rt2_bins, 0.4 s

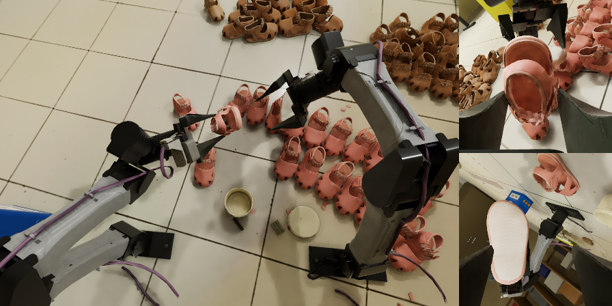R 371 -53 197, -9 75 -66, -63 -55 -54, 86. L 298 76 239, 38 -92 3, -75 -33 -58, 53. Camera 58 3 722, 34 7 -94, 9 -100 -4

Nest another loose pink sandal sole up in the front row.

0 125 131 130 147 146 125 1 127 115 131 118 120 126 215
